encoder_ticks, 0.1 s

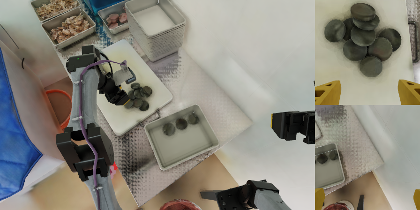R joints -21 58 98 -90 -5 -11, 176 -279 357, 63 -14 -76, -15 -99 5, 93. L joints -2 134 130 -80 25 67, 474 142 121, 8 -43 -90, -94 -32 7, 58. Camera 93 85 750, 43 -10 -90, -22 -97 0
1813,2710,3160,1028,1988,1923,93,2024,3578,3530,1139,2336,2809,58

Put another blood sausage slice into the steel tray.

1813,2710,3160,1028,1988,1923,93,2024,3609,3545,1135,2361,2821,59
